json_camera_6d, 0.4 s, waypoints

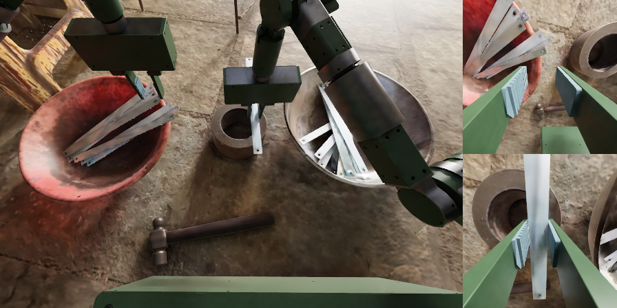R 61 -110 550, 0 31 95, 100 -3 1, 21. L -180 -140 459, 1 41 91, 100 0 -1, 36. Camera 579, 0 -43 -90
{"right": {"position": [0.061, -0.110, 0.550], "rotation": [-0.032, -0.951, 0.309, 0.999, -0.032, 0.005], "gripper": 0.021}, "left": {"position": [-0.180, -0.140, 0.459], "rotation": [0.007, -0.913, 0.408, 1.000, 0.003, -0.011], "gripper": 0.036}}

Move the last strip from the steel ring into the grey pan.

{"right": {"position": [0.185, -0.124, 0.485], "rotation": [-0.104, -0.945, 0.311, 0.995, -0.099, 0.034], "gripper": 0.000}, "left": {"position": [-0.180, -0.140, 0.459], "rotation": [0.008, -0.913, 0.407, 1.000, 0.004, -0.011], "gripper": 0.036}}
